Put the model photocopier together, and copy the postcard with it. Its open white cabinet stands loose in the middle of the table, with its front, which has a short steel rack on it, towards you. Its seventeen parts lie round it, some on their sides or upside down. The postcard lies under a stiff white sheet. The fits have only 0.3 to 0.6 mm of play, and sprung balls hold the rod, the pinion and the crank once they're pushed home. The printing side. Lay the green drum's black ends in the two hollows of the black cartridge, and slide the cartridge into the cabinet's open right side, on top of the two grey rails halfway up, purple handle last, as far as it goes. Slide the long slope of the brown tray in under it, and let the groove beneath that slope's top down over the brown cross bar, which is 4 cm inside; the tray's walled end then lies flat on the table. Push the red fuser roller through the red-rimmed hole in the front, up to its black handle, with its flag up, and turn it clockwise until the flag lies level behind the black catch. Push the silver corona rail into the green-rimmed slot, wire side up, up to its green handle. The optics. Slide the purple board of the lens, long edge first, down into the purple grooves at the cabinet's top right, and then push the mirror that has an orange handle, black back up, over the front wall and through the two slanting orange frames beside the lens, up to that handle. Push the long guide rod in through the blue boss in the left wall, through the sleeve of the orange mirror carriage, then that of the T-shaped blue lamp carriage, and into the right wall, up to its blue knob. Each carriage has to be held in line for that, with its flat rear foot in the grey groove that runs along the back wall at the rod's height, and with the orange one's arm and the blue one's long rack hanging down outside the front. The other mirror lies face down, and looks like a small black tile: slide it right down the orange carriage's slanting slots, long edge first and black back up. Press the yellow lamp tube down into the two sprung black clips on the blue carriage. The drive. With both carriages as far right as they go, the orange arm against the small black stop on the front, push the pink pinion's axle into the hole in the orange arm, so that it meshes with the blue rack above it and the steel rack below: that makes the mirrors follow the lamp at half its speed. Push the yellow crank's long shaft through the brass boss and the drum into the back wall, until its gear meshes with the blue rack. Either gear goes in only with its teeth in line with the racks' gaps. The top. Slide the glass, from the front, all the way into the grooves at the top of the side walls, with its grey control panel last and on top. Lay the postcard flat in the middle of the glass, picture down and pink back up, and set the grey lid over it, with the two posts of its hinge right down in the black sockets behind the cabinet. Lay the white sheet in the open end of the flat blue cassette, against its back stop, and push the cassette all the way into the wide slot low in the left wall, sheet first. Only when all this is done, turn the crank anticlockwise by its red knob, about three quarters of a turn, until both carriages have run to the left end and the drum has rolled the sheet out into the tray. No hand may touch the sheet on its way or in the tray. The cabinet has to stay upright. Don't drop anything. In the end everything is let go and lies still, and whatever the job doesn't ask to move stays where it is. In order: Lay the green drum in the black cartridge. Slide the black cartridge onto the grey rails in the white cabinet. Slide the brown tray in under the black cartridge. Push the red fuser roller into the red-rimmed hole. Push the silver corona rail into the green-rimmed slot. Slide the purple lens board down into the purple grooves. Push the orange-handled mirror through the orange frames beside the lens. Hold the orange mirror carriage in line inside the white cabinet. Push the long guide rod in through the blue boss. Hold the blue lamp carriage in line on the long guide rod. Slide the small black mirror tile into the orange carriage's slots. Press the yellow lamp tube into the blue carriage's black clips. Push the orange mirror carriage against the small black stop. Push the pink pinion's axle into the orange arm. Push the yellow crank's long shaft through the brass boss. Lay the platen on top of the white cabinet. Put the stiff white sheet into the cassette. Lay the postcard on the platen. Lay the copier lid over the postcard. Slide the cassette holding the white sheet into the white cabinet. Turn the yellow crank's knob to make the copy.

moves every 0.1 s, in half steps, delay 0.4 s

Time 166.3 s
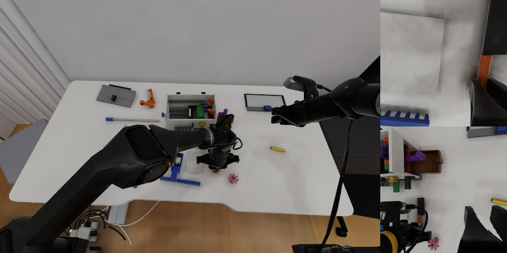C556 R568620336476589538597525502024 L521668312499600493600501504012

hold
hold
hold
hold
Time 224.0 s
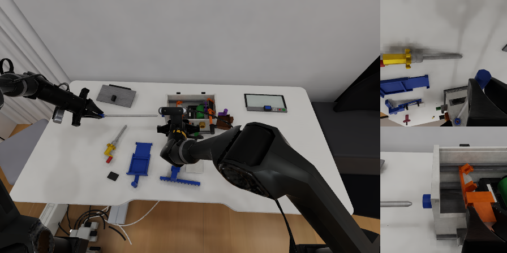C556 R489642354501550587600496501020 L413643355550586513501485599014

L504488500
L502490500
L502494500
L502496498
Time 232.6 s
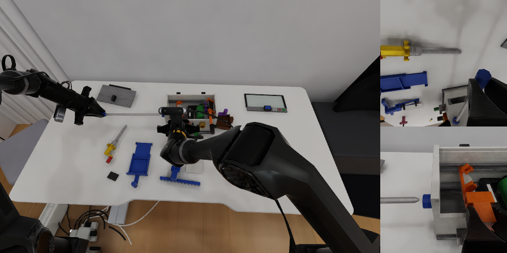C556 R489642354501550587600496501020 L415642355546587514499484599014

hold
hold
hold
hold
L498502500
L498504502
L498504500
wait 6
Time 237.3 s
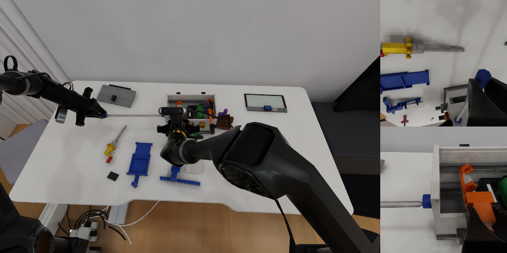C556 R489642354501550587600496501020 L416641354547587514500485599014

L518504505
L516504505
L502504500
L494502498
L494502498
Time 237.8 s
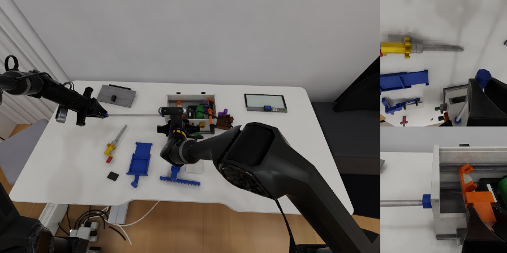C556 R489642354501550587600496501020 L419641355547587514499484599014

L494502498
L494502498
L496502498
hold
R500498498
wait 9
L508500502
L516500501
L524500501
L530500503
L536498504
L542494504
L540492504
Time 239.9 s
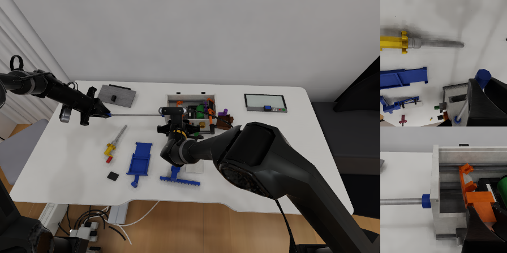C556 R489642353501550587600496501020 L420642355547587514499485599014

L538492504
L536490504
L534490504
L532490504
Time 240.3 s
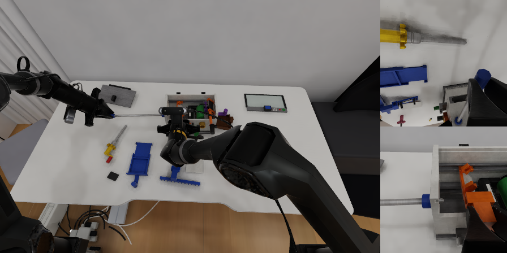C556 R489642353501550587600496501020 L424643355546588514498486599014

L532490504
L530490503
L532490502
L526490503
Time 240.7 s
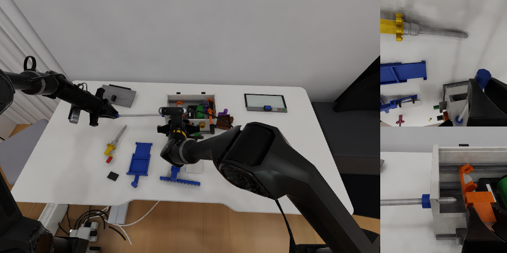C556 R489642353501550587600496501020 L427643355546588514498485599014

L520490503
L516490503
L514490503
L512492503
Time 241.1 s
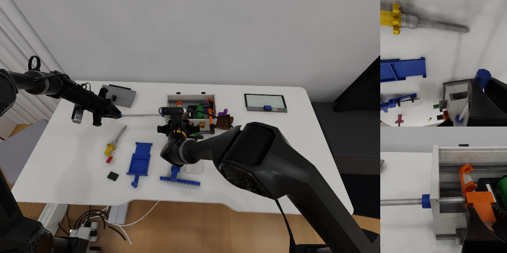C556 R489642353501550587600496501020 L430643355546588514498485599014

L510492502
L510494502
L508494502
L508496500
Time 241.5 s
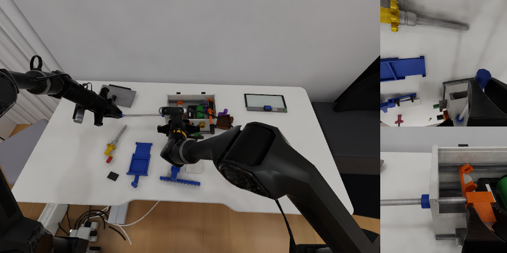C556 R489642353501550587600496501020 L431643355546588514499485599014

L506496500
L506496500
L504498500
L504498500
L504498500
L504498500
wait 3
L520500499498500498490
R500500502 L534502500
L538502500496500498490
L544502500
L550502502
L554504501
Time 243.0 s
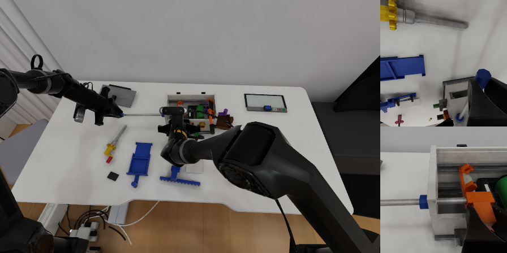C556 R490642354502550587600496500020 L432642355545588514499485599014

L552504502
L558504501
L562504501498502494490
L564504501498502494490
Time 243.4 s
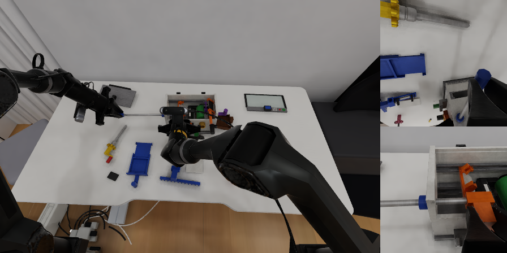C556 R490642354502550587600497500020 L432642355544589513499486599014

L548506500
L508508502
L500508502
L498508502
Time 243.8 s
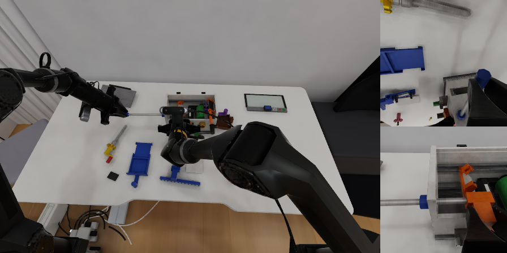C556 R490642354501550587600497500020 L439641355546588513499486599014

L496508502
L496508502
L494508502
L494506502
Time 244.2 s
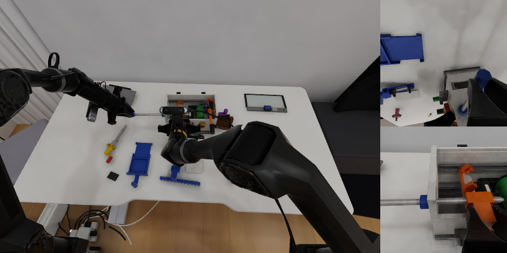C556 R490642354501550586600497501020 L443641355547588512499487599014

L494506502
L494506502
L494504502
L492504502
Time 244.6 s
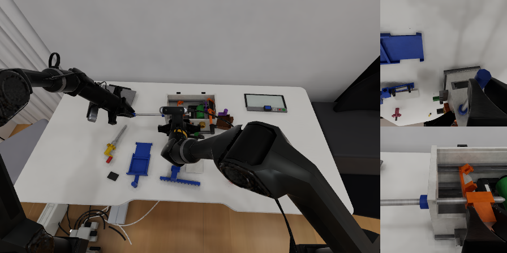C556 R490642354501550586600496501020 L443641355547587512499487599014

L492504502
L494504502
L494504502
L494502502
L496502500
L496502500
L496502500
L496502500
L496502500
L496502500
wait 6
R504502500
R506502500
R506502500
R504502498
R504502498
R504502498
